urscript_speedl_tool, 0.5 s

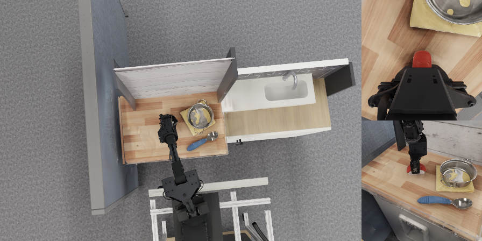R -52 1270 122, -1 100 2, 62 2 -79, 28. Camera 1293, 0 99 11, 100 0 0

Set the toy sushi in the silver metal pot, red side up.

speedl(in_tool([0.012, 0.001, -0.076, -0.01, 0.00, 0.00]), a=5)
rq_move(255)
